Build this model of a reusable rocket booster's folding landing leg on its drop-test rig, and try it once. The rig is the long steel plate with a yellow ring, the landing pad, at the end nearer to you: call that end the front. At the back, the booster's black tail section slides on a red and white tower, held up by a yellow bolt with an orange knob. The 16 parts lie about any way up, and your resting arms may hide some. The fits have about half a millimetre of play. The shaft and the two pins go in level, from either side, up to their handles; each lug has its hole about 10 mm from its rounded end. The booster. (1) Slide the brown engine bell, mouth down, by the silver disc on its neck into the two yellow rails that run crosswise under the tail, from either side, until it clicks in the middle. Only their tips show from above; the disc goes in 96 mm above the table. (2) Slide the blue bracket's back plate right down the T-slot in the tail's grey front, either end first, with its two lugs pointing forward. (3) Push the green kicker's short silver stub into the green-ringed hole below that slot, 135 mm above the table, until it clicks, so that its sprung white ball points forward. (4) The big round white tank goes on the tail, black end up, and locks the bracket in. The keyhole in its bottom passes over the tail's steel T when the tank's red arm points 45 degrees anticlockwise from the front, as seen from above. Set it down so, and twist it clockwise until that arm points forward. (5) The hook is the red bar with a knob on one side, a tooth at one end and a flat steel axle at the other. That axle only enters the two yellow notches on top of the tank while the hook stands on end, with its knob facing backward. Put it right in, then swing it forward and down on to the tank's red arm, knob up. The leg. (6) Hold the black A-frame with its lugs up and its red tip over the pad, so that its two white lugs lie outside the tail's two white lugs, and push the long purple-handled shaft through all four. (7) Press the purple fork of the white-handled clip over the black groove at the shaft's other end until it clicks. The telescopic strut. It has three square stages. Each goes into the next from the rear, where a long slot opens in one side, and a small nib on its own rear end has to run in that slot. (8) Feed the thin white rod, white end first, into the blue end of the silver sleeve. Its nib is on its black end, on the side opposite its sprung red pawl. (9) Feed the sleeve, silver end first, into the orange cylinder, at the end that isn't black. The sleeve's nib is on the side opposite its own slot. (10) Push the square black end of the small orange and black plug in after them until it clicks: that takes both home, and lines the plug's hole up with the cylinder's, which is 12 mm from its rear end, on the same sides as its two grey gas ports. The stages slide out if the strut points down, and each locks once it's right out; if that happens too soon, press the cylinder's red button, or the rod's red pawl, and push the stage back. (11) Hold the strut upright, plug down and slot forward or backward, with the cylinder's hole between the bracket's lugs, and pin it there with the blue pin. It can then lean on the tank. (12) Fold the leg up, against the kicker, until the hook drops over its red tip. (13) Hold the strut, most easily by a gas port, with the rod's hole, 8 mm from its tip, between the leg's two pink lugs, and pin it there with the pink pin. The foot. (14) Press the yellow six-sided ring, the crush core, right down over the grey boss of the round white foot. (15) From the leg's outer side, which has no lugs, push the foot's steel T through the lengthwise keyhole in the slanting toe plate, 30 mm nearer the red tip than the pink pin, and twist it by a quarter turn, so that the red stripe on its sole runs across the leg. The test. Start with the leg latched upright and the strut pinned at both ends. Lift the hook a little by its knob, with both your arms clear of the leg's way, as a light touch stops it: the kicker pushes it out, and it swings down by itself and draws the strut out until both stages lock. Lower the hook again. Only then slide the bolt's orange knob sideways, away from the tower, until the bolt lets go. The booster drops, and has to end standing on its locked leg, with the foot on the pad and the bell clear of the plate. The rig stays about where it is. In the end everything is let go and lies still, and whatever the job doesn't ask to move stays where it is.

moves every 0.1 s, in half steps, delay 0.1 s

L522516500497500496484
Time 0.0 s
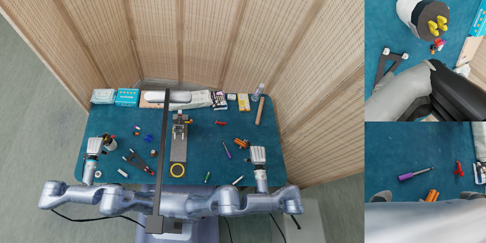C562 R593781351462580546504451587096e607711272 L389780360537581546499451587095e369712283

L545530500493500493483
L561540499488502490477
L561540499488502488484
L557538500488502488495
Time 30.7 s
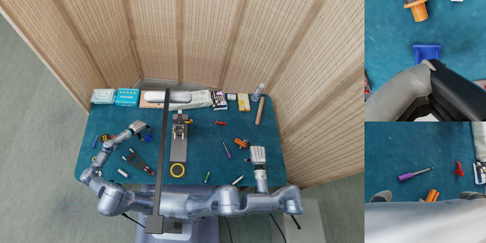C562 R593781351462580546504451587096e607711272 L437816389544586475546501589059e389745302

L491496508
L493498505
L496498503
hold
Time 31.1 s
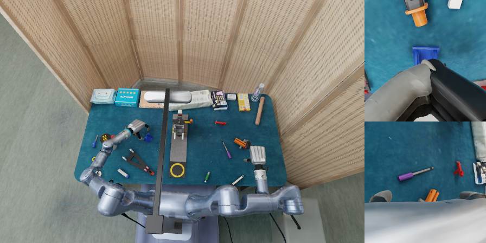C562 R593781351462580546504451587096e607711272 L436815390545586477545501589059e389745302

hold
hold
hold
L506514497
L511522496498500500500
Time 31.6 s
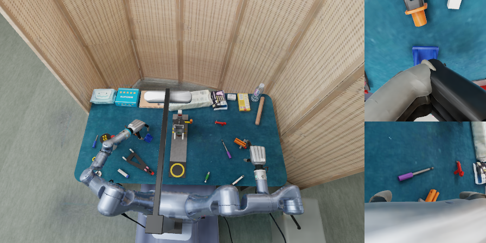C562 R593781351462580546504451587096e607711272 L436816390545587477545501589059e389745302

L513524496
L510518498498500500500
L510514498
L510512498
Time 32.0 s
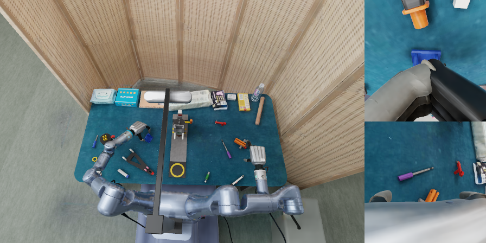C562 R593781351462580546504451587096e607711272 L438820389545586476544502590059e391748302

L508506499
L506506501
L508508499
L510510498
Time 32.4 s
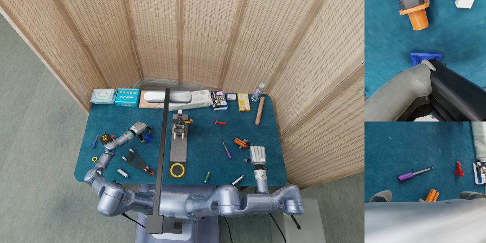C562 R593781351462580546504451587096e607711272 L439822389545586476544502590059e393749302

L506506499498500500460
L502500502498500500460
L502500502500502502467
L504500499500502502467
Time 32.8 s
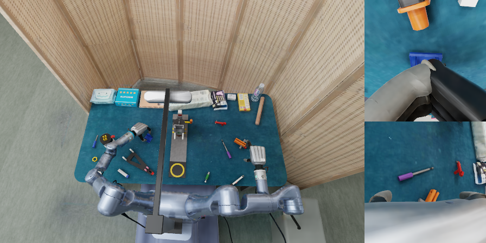C562 R593781351462580546504451587096e607711272 L439823389545586475544503590038e393749302

L504500499500502502467
L504498499
hold
hold
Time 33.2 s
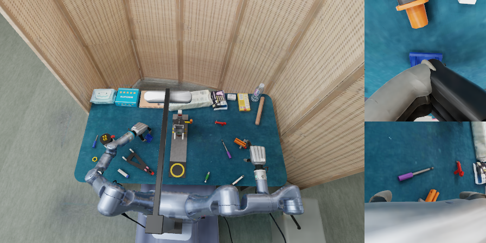C562 R593781351462580546504451587096e607711272 L439823389544586475545503589039e392748302

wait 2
L500472500
L500444500504500501490
L510434498518510509490
L523436492525518514490
